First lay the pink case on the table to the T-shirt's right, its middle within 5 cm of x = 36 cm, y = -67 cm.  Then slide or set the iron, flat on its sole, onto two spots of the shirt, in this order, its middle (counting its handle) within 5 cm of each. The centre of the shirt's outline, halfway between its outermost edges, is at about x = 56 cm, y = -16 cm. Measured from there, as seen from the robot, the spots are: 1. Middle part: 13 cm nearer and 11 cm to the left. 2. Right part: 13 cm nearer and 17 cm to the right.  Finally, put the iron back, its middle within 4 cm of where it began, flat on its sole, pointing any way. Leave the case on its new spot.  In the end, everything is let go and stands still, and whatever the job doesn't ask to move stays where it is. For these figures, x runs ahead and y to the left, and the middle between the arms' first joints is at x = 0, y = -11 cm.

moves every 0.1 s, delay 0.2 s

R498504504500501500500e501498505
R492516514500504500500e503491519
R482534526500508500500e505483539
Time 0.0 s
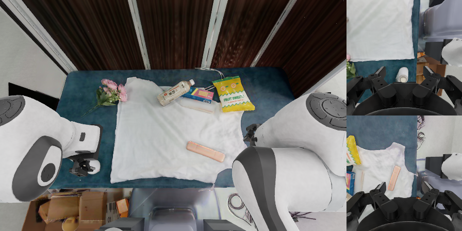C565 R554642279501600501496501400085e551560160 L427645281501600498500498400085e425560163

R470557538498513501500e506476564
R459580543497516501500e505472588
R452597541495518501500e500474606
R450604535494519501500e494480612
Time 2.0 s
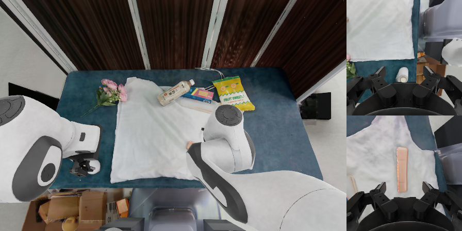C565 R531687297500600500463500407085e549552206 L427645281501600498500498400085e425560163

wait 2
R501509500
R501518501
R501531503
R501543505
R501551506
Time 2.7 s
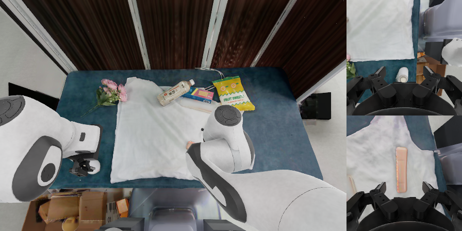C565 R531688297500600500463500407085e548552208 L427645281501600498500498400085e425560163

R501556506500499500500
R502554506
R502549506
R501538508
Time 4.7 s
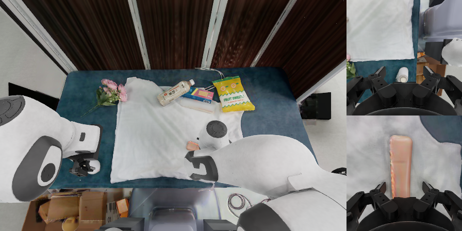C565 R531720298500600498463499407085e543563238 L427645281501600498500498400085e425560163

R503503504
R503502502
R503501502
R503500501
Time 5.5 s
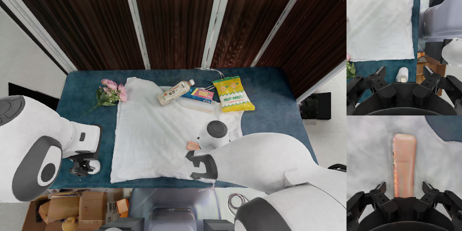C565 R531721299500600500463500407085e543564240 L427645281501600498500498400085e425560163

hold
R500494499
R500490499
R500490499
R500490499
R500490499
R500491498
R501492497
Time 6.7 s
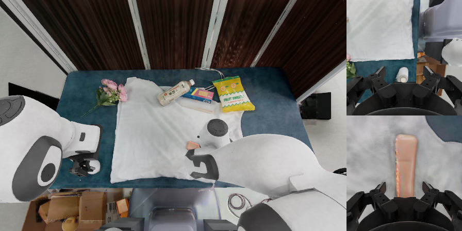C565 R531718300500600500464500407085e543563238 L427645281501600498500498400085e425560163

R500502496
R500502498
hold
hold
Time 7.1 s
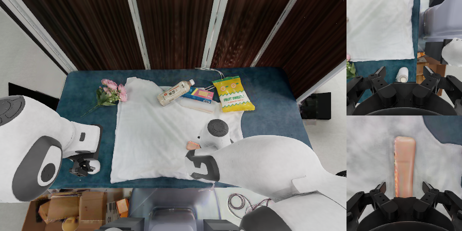C565 R532718299500600499464499407085e543563237 L427645281501600498500498400085e425560163

hold
R499500502
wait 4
R499500501500500500460
R499500500500500500460
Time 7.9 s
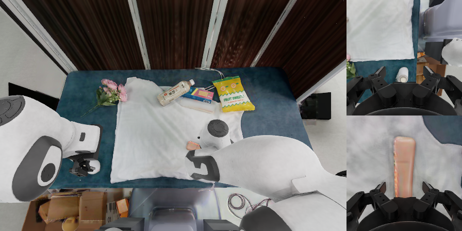C565 R532718299500600500464500407085e543563237 L427645281501600498500498400085e425560163

R499500500500500500460
R499500500500500500460
R499500500500500500460
R500501500500500500460
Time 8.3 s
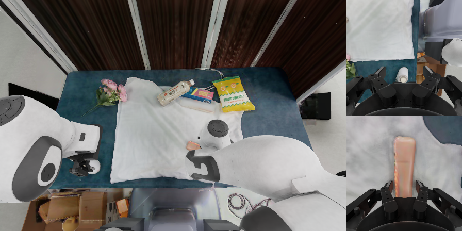C565 R532718299500600500464500407050e543563237 L427645281501600498500498400085e425560163

R500501500500500500460
R500501500500500500460
hold
hold
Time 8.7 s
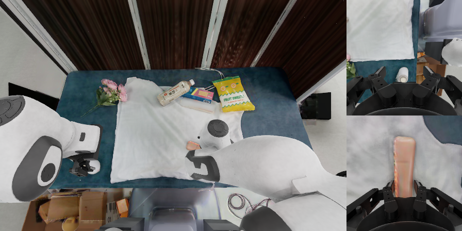C565 R531718299500600500464500407046e543562236 L427645281501600498500498400085e425560163

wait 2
R500494500
R500488500
R500473500
R500459499
R500462498
R500470497
R501482495
R501492493
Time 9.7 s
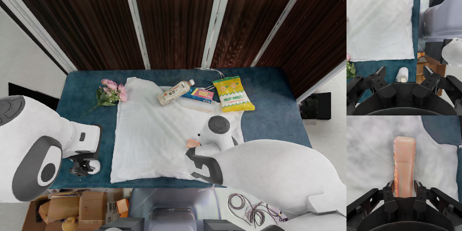C565 R531711301500600501464501407046e544560232 L427645281501600498500498400085e425560163

R501497493
R501498494
R501497496
R500496498
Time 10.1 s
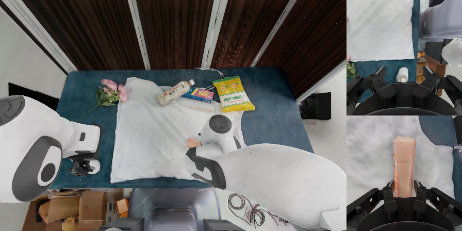C565 R531709300500600501464501407046e545558228 L427645281501600498500498400085e425560163

R500496499
R500497499
R500498499
hold
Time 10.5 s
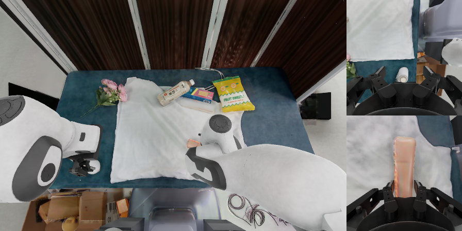C565 R531708299500600500464500407046e545558228 L427645281501600498500498400085e425560163

hold
hold
hold
hold
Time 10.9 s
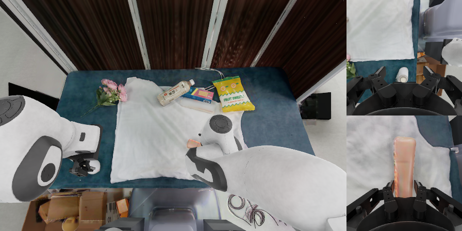C565 R532708299500600500464500407046e545557227 L427645281501600498500498400085e425560163

R508501500
R517501499
R530501498
R541500496
R547499496
R550499495
R549498495
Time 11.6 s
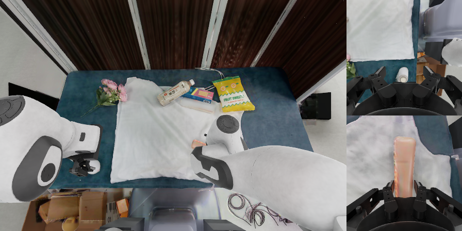C565 R539708298501600499463499407046e547557227 L427645281501600498500498400085e425560163

R548498496
R546498496
R546499497
R546499497
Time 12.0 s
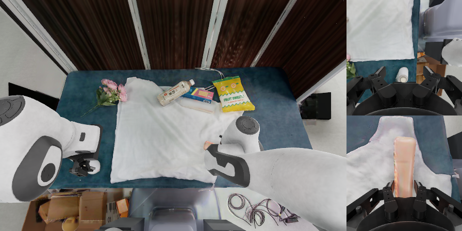C565 R556708296501600498464498407046e552557225 L427645281501600498500498400085e425560163

R546499497
R547500497
R546500497
R546500498
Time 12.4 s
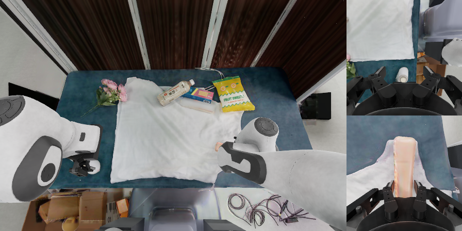C565 R570708294501600498464498407046e555556225 L427645281501600498500498400085e425560163

R547500499
R547500500
R548500502
R549500503
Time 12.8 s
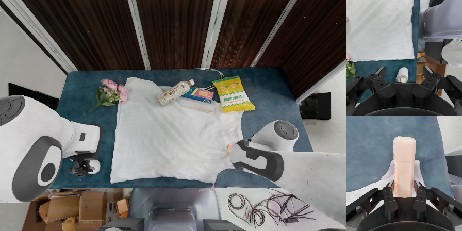C565 R581708291501600498464498407046e558556224 L427645281501600498500498400085e425560163

R550502504
R551503504
R551505503
R552508503
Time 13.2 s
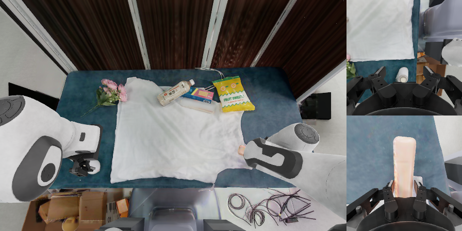C565 R595706289501600500464500407046e561556223 L427645281501600498500498400085e425560163

R552510503
R553513503
R553515503
R551519504
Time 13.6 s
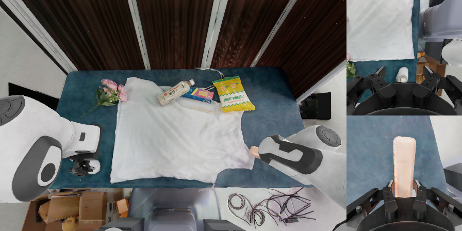C565 R608705288501600501464501407046e565557224 L427645281501600498500498400085e425560163

R546522504
R538522505
R529525506
R522525508
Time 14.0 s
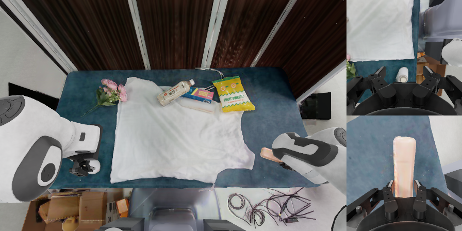C565 R621707286501600501464501407046e570560227 L427645281501600498500498400085e425560163

R517525509
R514523509
R511521510
R510520510
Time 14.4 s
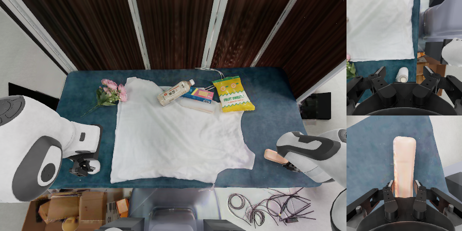C565 R626711285500600499464499407046e573562231 L427645281501600498500498400085e425560163

R509520510
R508519509
R508519509
R508518509
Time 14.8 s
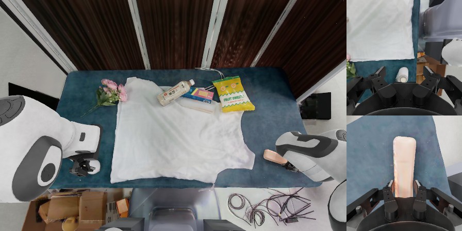C565 R626714285500600499464499407046e575564233 L427645281501600498500498400085e425560163

R509516509
R509513509
R509512509
R509511509
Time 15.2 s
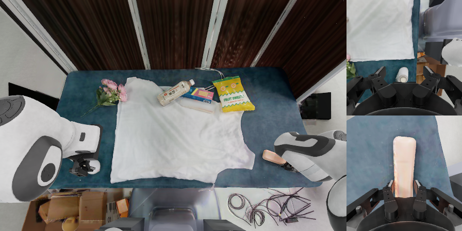C565 R626716285500600499464499407046e575565235 L427645281501600498500498400085e425560163

R509511509
R508510507
R505509505
R503505503
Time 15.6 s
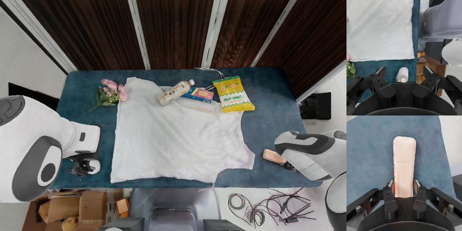C565 R627717287500600500464500407046e576566236 L427645281501600498500498400085e425560163

hold
hold
R498499499
R498499499
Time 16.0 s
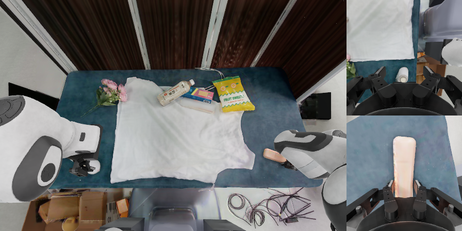C565 R629719288500600500464500407046e577568238 L427645281501600498500498400085e425560163

R498499499
R498499499
R498499499
R498499499
R498499499
R498499499
R498499498500500500539
R498499498500500500539
R498498499500500500539
R498498499500500500531
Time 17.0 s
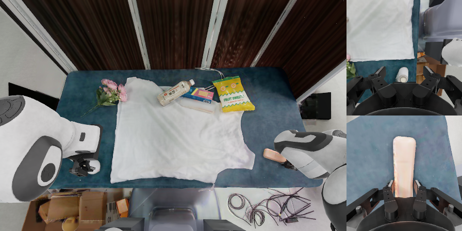C565 R629719288500600500464500407054e577568238 L427645281501600498500498400085e425560163

R499490499500500500519
R499483499500500500508
R499471498
R499460497
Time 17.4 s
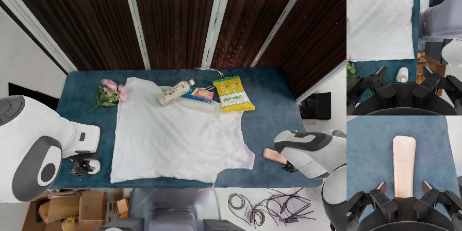C565 R629719288500600500464500407085e577567238 L427645281501600498500498400085e425560163

R499451496
R499447494
R499447492
R499449491
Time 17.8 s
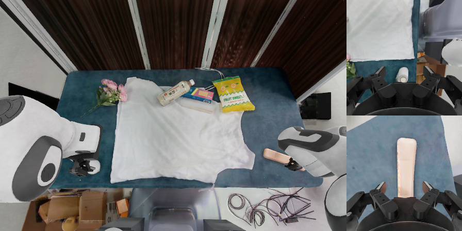C565 R629711290499600501465501406085e574564234 L427645281501600498500498400085e425560163

R499451490
R499452490
R499457490498502499500
R500461490498502499500
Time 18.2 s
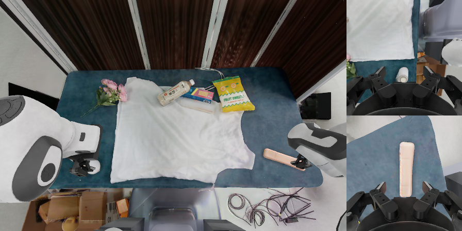C565 R628696290499600502466501406085e569558223 L427645281501600498500498400085e425560163

R501473490497502498500
R502483491497501498500
R502491491497501498500
R502495491497501498500
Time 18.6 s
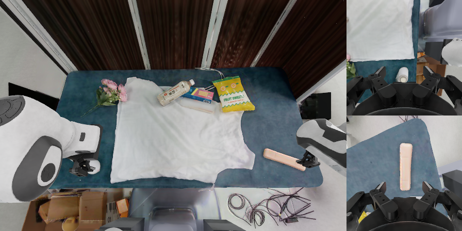C565 R628687290498600502465502406085e567556217 L427645281501600498500498400085e425560163

R503496491497501498500
R503496491497502498500
R503496492498501498500
R501495495
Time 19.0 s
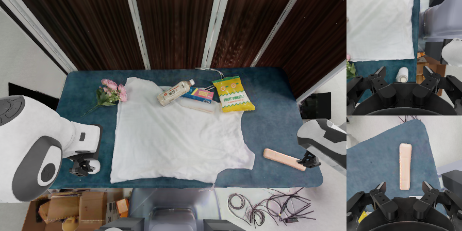C565 R628687289499600501465500406085e566555216 L427645281501600498500498400085e425560163

R500496497
R499497499
hold
hold
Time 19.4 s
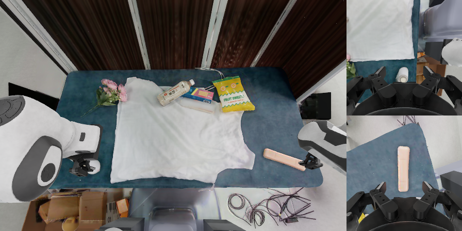C565 R629686288500600500464500407085e566555216 L427645281501600498500498400085e425560163

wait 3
L498501501e500499502
L492505505500502500500e501497507
L482511510500505499500e503493514
L469519517501509499500e504489524
L456529522500512499500e504485535
